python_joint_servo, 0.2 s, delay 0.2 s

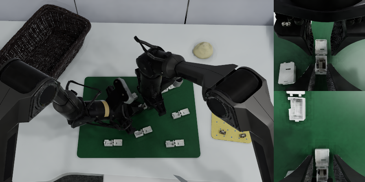R joints 40 129 -90 -3 55 105, 330 -31 23, 1 0 -100, -90 -44 -1, 27. L joints -31 125 -43 37 -44 -5, 314 5 17, 37 -72 -59, -90 -45 -1, 15. Camera -120 -2 866, 50 1 -86, 1 -100 -1
right.servo_j([0.705, 2.251, -1.563, -0.048, 0.953, 1.839])
right.gripper.move(0.027)
left.servo_j([-0.549, 2.189, -0.758, 0.646, -0.768, -0.091])
left.gripper.move(0.015)

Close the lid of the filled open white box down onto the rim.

right.servo_j([0.676, 2.247, -1.547, -0.050, 0.939, 1.798])
right.gripper.move(0.026)
left.gripper.move(0.012)
